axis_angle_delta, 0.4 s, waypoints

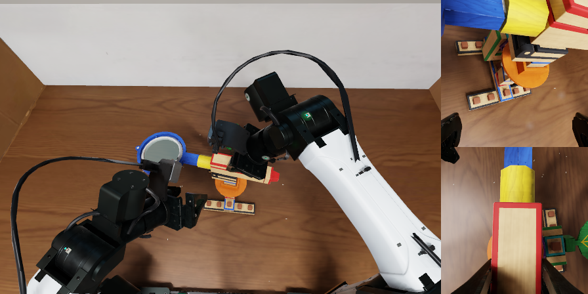R 292 -7 260, 9 50 -86, 98 -20 -1, 31. L 224 90 226, 55 -55 -63, -33 -83 44, 79. Camera 54 4 754, 49 3 -87, 3 -100 -2

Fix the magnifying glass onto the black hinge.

right position: 0.0 0.0 -0.3; rotation: 0.64 -0.77 0.02 0.1; gripper: 0.0
left position: 0.4 0.4 0.8; rotation: 0.09 -0.80 0.60 2.5; gripper: 8.0
